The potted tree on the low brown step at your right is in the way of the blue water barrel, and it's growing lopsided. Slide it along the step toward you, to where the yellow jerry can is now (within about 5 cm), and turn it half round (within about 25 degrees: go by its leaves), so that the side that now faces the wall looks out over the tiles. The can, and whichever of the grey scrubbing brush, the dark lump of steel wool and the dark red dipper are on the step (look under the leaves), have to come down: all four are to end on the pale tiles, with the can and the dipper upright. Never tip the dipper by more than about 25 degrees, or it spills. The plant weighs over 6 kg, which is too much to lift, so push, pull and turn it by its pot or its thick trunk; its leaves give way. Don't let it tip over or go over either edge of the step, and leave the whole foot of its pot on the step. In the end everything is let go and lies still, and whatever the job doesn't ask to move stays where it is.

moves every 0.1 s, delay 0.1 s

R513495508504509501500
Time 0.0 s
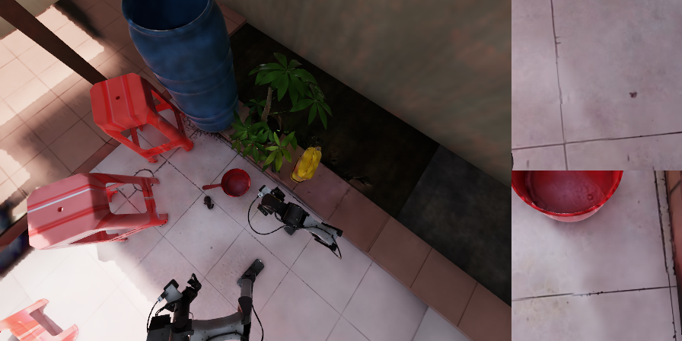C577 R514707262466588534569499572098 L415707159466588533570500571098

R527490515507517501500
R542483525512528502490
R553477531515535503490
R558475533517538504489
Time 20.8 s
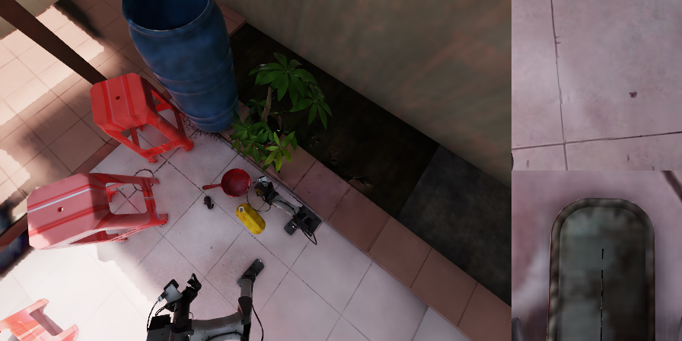C577 R513781287483588545593500536085 L415707159466588533570500571098

hold
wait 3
R501483498
R502465495
R500440502504501501500
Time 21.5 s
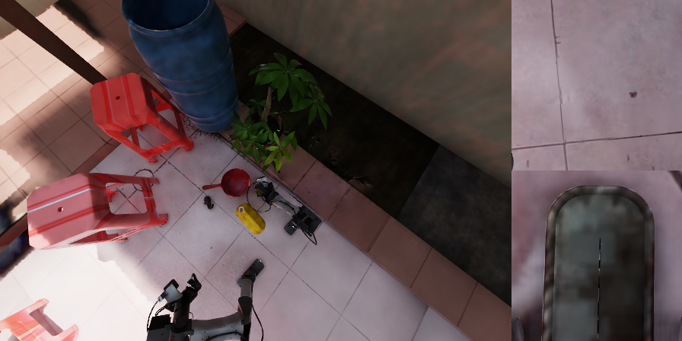C577 R515781285486590542593497537085 L415707159466588533570500571098

R489414515510503507500
R485407535518507508500
R488411548523510506500
R494417555525514504505
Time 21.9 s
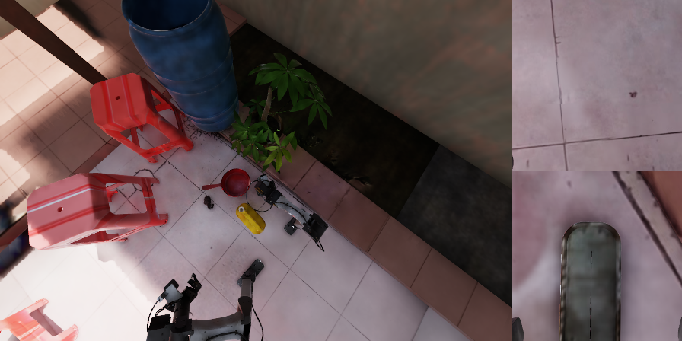C577 R513761288485587547594497535085 L415707159466588533570500571098

R500420557525515502505
R504423561525517501500
R507427562525518499500
R507430564526519499500
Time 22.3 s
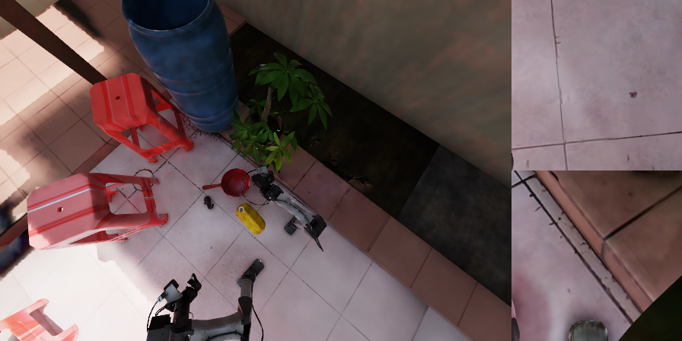C577 R510738306488572568597495522089 L415707159466588533570500571098

R507430566527519499500
R508433570529520499506
R509437571530521499506
R511445573530523498505
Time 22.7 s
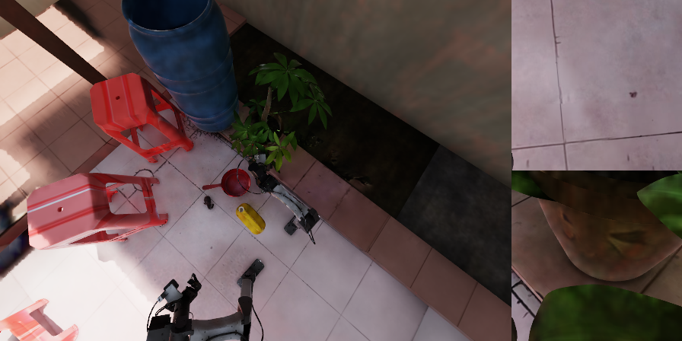C577 R507720328499549587600494504093 L415707159466588533570500571098

R512452573529524497500
R514460563525522496500
R515466552521520496500
R514474529513514496500
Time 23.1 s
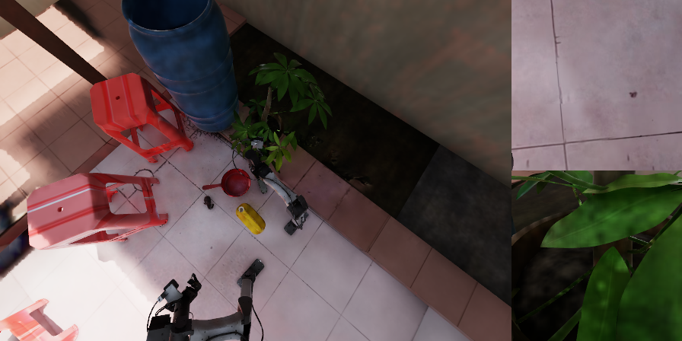C577 R506708352517519597599499483096 L415707159466588533570500571098

R513480513506510496500
R511482503503506498500
R509481502504505501500
R507485501503504501500
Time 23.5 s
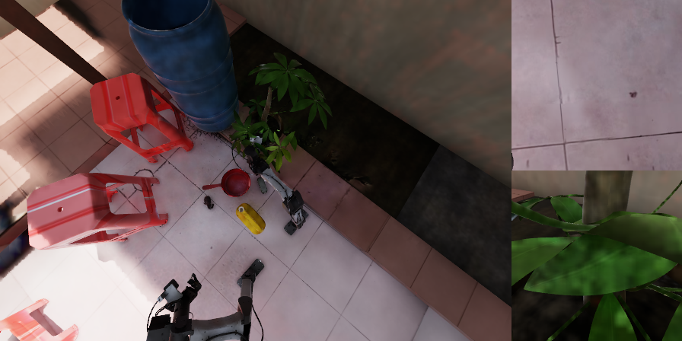C577 R507706357524513596597496476096 L415707159466588533570500571098

R507485502503503502500
R506488502502502502500
R504494501
R502498501
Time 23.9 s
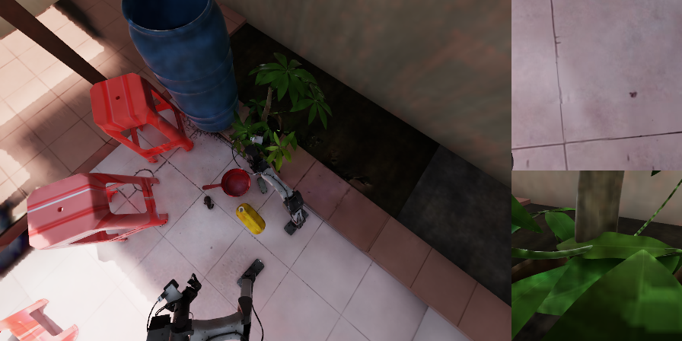C577 R509703358526510596596497474096 L415707159466588533570500571098

R500500500
hold
hold
hold
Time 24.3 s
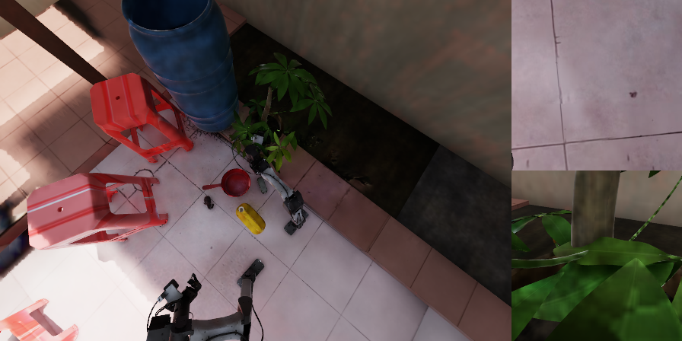C577 R509702358527510596596497473096 L415707159466588533570500571098

hold
hold
R503502514
R507504528
R510509542500500500491
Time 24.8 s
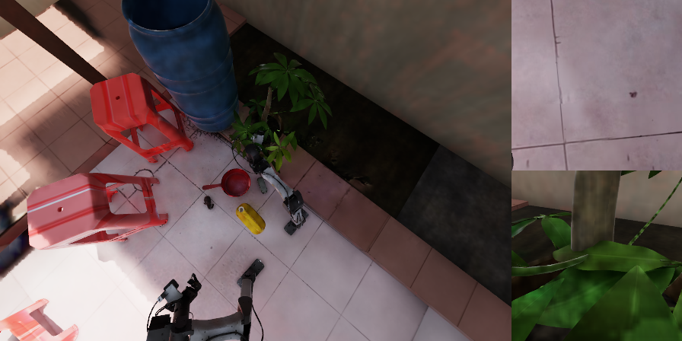C577 R510701360528510596596498472096 L415707159466588533570500571098

R510514548499499499491
R506515543498497498493
R503512537498496498500
R501508532499496498500
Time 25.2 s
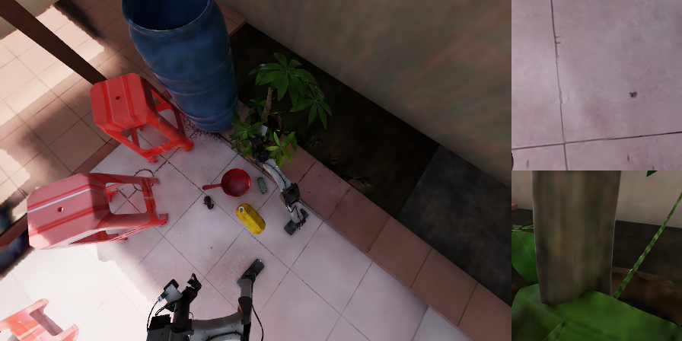C577 R515705375530511595595499469087 L415707159466588533570500571098

R500506530500496499500
R499506520499496498500
R497507511499496498500
R495504504499497498460
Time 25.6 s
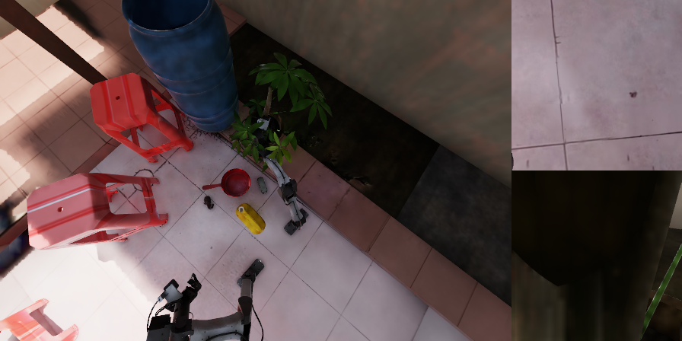C577 R517706383530511595595499470086 L415707159466588533570500571098

R494502502499497498460
R494503501499498498460
R495504501499498498460
R501504499499501498464
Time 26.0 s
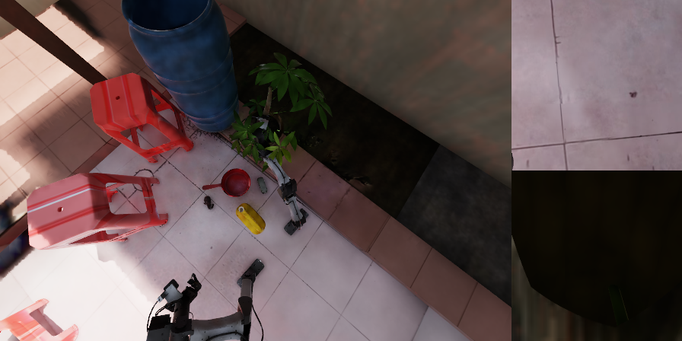C577 R516706384525510596597500474037 L415707159466588533570500571098

R501504499499502498464
R501504499499502498464
R511499499499503498490
R520494499500504498490
R530490497500503498490
R540487496500502497490
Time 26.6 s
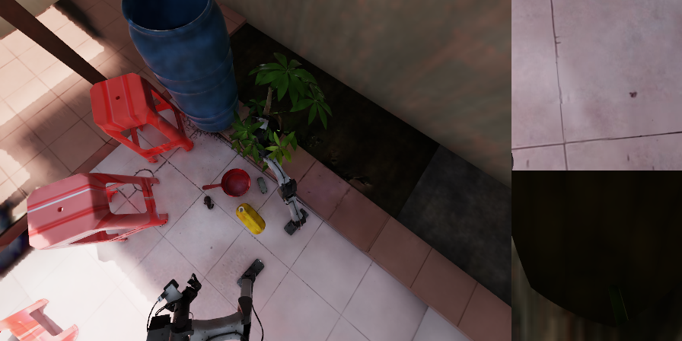C577 R516706384525510596597500475037 L415707159466588533570500571098

R552483493499499498490
R563478491499498498490
R566479488500495498490
R568478486500492498490
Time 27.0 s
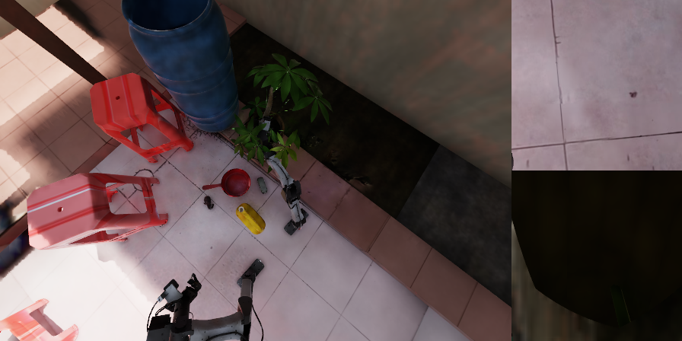C577 R516706381509510599600499491037 L415707159466588533570500571098

R569478485500491498490
R570478484500491499490
R569476482501491499490
R568476480501491499490
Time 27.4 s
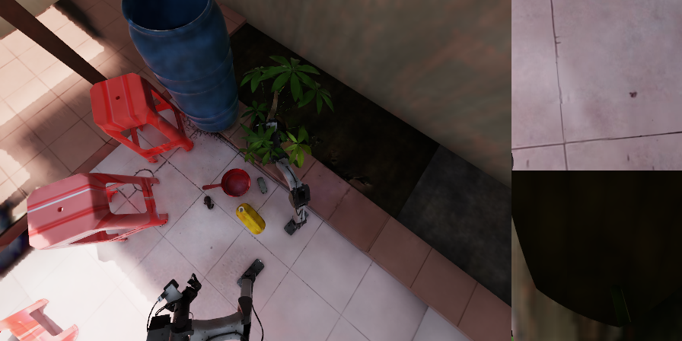C577 R520706378485511598599499515037 L415707159466588533570500571098

R566475479501491499490
R564475478501491500490
R562475477501491500490
R559474476501490500490
